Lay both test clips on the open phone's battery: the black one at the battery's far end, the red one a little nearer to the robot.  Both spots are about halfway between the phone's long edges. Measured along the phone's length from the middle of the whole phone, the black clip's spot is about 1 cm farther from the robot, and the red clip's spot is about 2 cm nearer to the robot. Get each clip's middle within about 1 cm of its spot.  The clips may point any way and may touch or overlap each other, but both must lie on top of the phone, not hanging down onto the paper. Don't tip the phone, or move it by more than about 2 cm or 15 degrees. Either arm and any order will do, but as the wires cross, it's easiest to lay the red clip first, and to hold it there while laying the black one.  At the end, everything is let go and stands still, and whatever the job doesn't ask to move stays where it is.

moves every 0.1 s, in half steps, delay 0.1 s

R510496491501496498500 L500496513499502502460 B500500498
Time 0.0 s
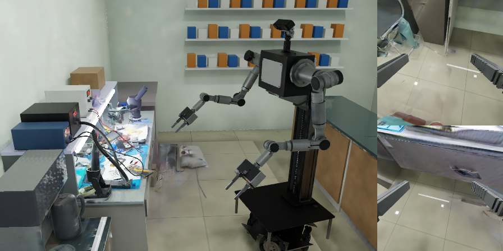C520 R472707794429566477468499595092e592667837 L552722609432568474467502594092e674669649 E500539

R518494483501494496500 L499496527499506502460
R536488461504486493500 L498490550501512504460
R553480444508478490500 L497484571501516509460
R567472425509472486500 L497478592501520511460
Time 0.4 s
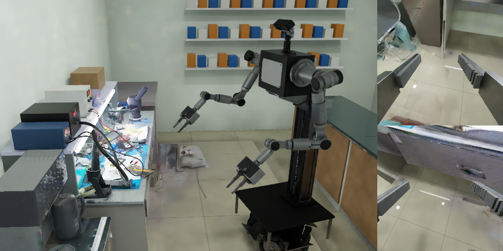C520 R479704786435571472458497591092e591666835 L551718618427565479473501596042e677669650 E500539

R578468412510468484500 L496474606502524513464
R585464404511466485500 L497470615502526513477
R588462401512464483500 L497470621502526513490
R585462404510466482500 L497470617501526515500
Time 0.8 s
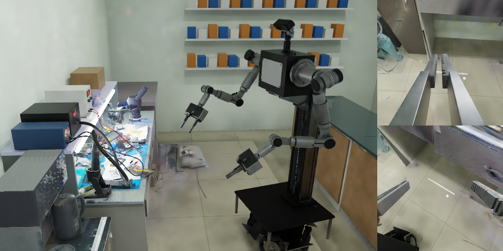C520 R495697768450579465439496579092e587665830 L549712639419558492489498599006e683669653 E500539

R582462407509466484500 L499472611502524513500
R571468420509470486500 L499476597501520511500
R558474433508476488500 L497480583501518511500
R543482453504484493500 L498488556500514506500
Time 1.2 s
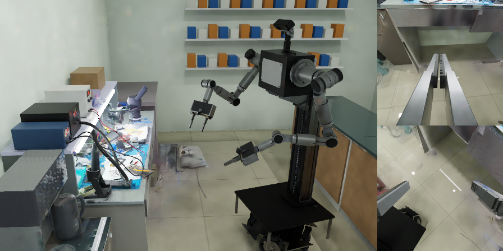C520 R512689747470587461420499560092e579660818 L548704662413548508507497600003e687669656 E500539

R527488471504490495500 L500494538499508504500
R512496489 L502498520
L503502509
L502502507
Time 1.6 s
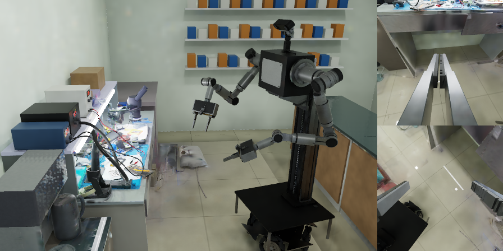C520 R515687743473588461417499556092e577658814 L548704666412547510510497599003e688669657 E500539

L500502506
L501502504
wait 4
B505500501
B510500502
B515500503
B517500503
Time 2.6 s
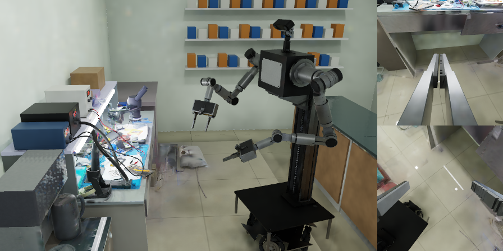C520 R514687743473588462417499556092e575658813 L547703666412547510510498599003e686669657 E500539

B518499503
B518499504
B518499504
B518499504
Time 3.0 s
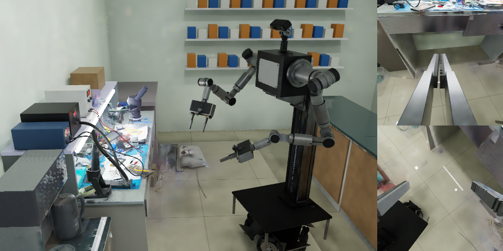C520 R510687741474588461417499556092e571658811 L543703664412547510510498599003e683669656 E500539

B518499505
B518499505
B518499505
B518499504
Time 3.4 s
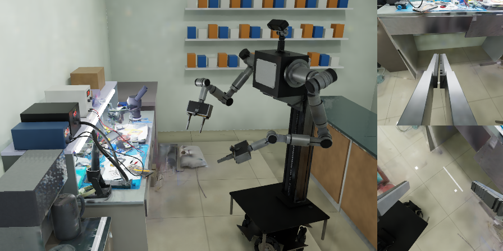C520 R505687738474588461416499555092e565658809 L539703662412547509509498600003e679669654 E500539

B518499504
B518499504
B518499504
B518499505
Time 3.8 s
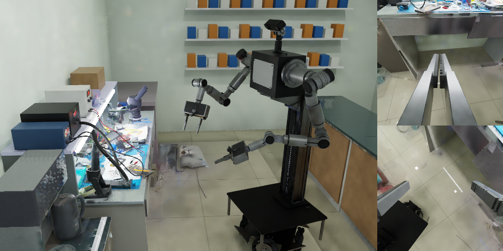C520 R500687735474588461416499554092e560658807 L535703659412547508508498600003e675669653 E500539

B518499505
B518499504
B518499504
B518499504
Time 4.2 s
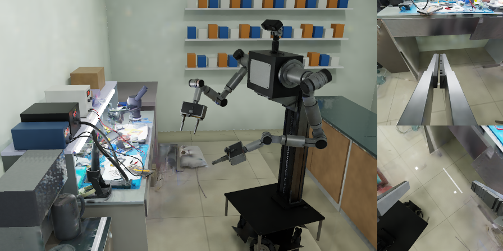C520 R496687732475588461415499553092e555658804 L531703656412547507507498600003e671669652 E500539

B518499504
B517499505
B517499505
B517499505
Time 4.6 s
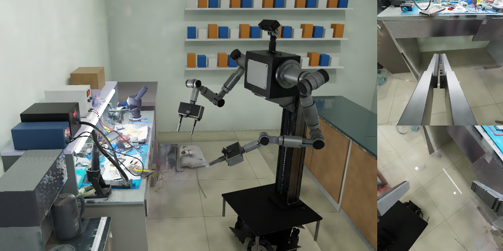C520 R491687729475588460415499553092e549658802 L527703654412547507506498600003e667669650 E500539

B518499504
B518499504
B518499504
B518499504
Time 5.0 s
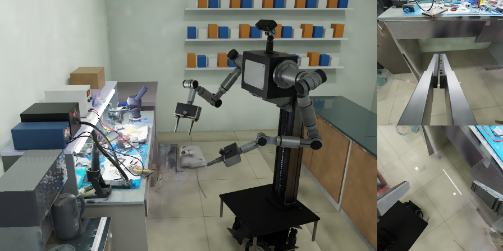C520 R487687726475588460414499552092e544658800 L524703651412547506505498600003e664669649 E500539

B518499504
B518500504
B518500505
B518500505
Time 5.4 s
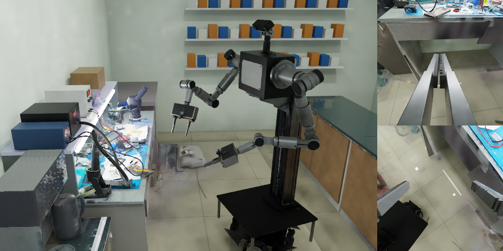C520 R483687724476588460414499551092e540658798 L520703649412547505505498600003e660669648 E500539

B518500505
B518500504
B518500504
B518500504
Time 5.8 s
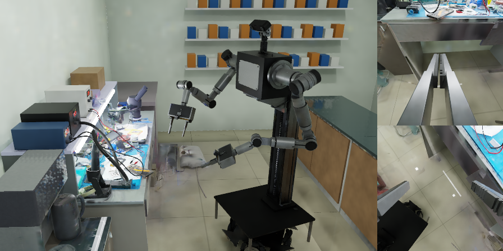C520 R478687720476588460414499550092e534658795 L516703646412547504504498600003e656669646 E500539

B518500504
B518500505
B518501505
B518501505
